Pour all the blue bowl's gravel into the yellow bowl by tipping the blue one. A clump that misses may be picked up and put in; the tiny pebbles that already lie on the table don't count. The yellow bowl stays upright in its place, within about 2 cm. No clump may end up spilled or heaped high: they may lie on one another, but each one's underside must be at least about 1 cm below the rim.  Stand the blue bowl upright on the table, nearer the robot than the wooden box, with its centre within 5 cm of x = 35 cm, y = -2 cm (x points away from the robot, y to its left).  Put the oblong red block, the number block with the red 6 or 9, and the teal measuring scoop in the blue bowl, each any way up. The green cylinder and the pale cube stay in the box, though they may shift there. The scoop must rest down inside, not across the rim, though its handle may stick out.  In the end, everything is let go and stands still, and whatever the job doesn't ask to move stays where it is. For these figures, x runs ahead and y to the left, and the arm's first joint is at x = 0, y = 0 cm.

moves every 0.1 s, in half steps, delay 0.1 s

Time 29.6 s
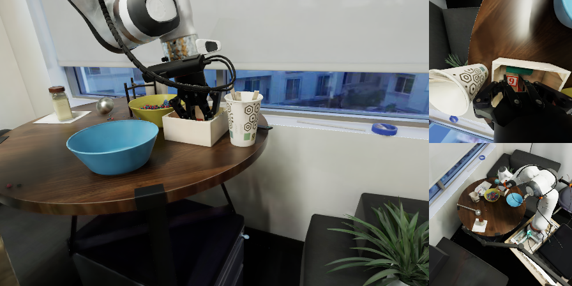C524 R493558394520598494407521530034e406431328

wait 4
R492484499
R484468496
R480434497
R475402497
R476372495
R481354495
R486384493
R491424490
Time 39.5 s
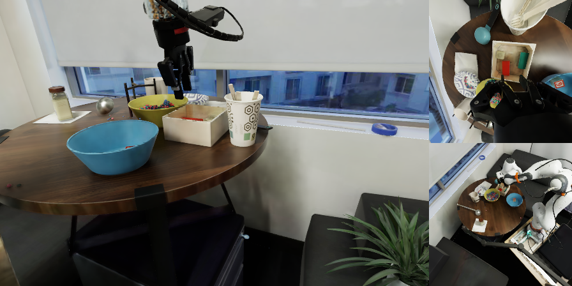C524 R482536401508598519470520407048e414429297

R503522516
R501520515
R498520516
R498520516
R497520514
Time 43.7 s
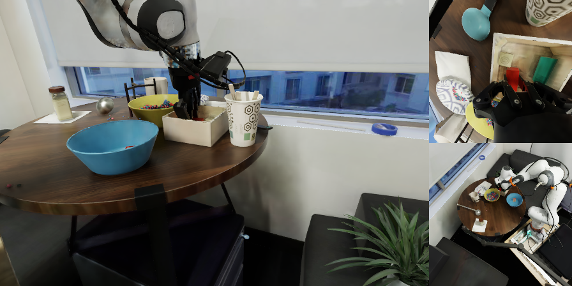C524 R485559408504598520473521406034e426435311

R503496499499500497466
R503496497499500497466
R503496497
R503496497
R503496497
R503496497
R500480489
R499464480
R496432475
R490408469
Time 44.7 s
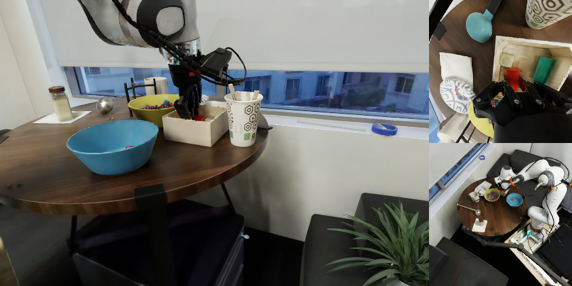C524 R486554408506597522472523407034e423433310

R487404465e400462493
R485430465490496498490e428472488
R484428469491496501490
R485452477494498504490
R491464484
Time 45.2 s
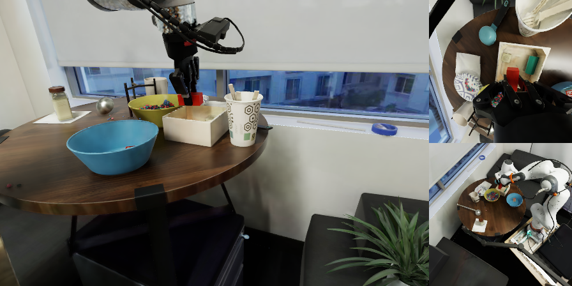C524 R486539405508598520473521406034e412429308

R490480488500498506490
R486490491500498506490
R486494493500498506490
R485496494500498506490
R487496495
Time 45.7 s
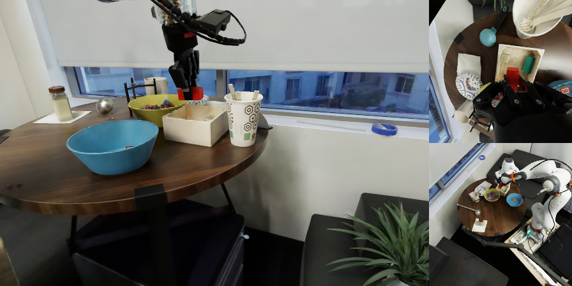C524 R486537404507598520473521406034e412428305

R491498497
R495498496
hold
hold
R500504500
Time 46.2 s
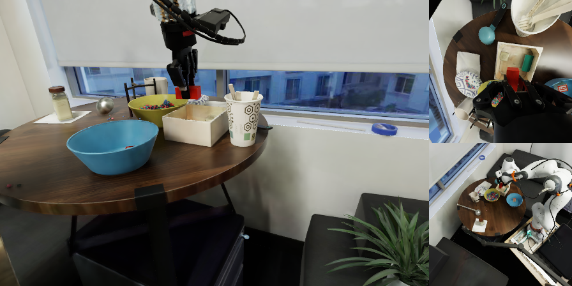C524 R485536404505598520473521406034e412428304

R500504500
R500504500
R500504500
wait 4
R487498484497512503490
R473496469494524504490
R457492450491538507490
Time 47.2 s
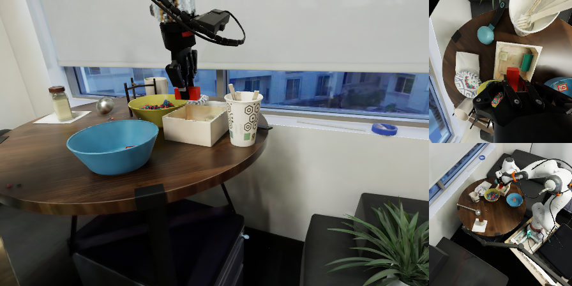C524 R483536402506598518469519407034e412428302

R444488439491544512490
R438484432493548514490
R434480429493550514490
R433480428493552512490
R431482428493552512490
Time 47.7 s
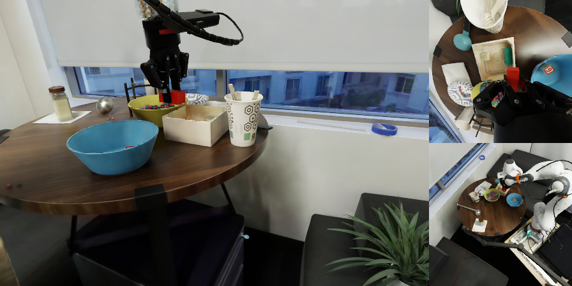C524 R474535391503600508442508419034e409428292

R430488425493550512490
R428492424493548512490
R428494423491548512490
R428496423492546510490
R430498423492546510490
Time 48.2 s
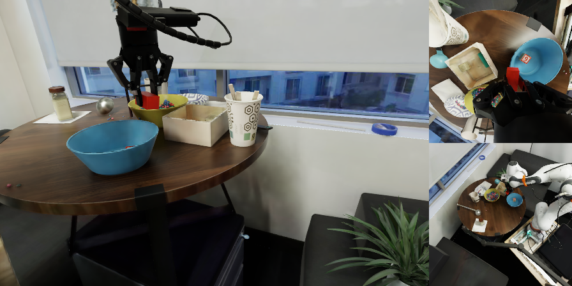C524 R462535378497600501419498441034e404430280

R430500423492546510490
R431510426493544508490
R434518429493540508490
R445540441495530507490
R455560454496522505490
